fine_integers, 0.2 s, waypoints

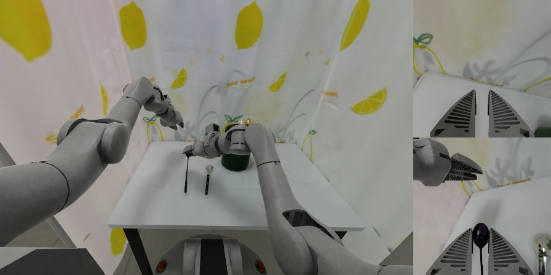R 409 110 131, 58 58 -57, 30 -81 -51, 35. L 601 178 172, 69 -14 -71, 6 -97 25, 27. Base. Camera -238 25 592, 86 0 -50, 0 -100 0
40913,11029,13084,-23404,-1315,-9177,3504,60116,17841,17197,27101,2244,10802,2692,0,0,0

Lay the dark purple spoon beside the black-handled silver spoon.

41216,10241,9936,-24062,-718,-7627,2400,60107,17845,17201,27095,2236,10797,2866,-1,0,0
